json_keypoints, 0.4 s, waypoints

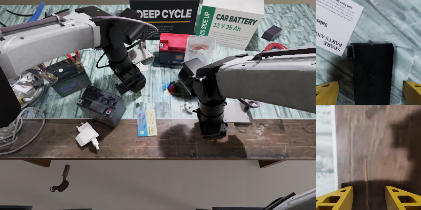R 247 -248 13, 1 -26 -97, -100 -5 0, 33. L 419 5 16, 12 -13 -98, -76 -64 -1, 71. Camera 45 -92 511, 49 1 -87, 1 -100 -1
{"right": {"points": [245.6, -217.7, 128.9, 273.4, -246.9, 12.8, 220.1, -249.8, 13.0]}, "left": {"points": [405.4, 20.8, 133.9, 384.7, -23.9, 15.5, 454.0, 34.6, 16.0]}}

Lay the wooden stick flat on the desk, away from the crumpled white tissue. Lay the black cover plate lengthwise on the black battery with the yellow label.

{"right": {"points": [247.1, -220.5, 122.6, 267.7, -251.2, 6.6, 226.0, -253.4, 7.3]}, "left": {"points": [402.5, 23.7, 123.8, 383.6, -15.1, 5.3, 442.9, 34.9, 4.9]}}
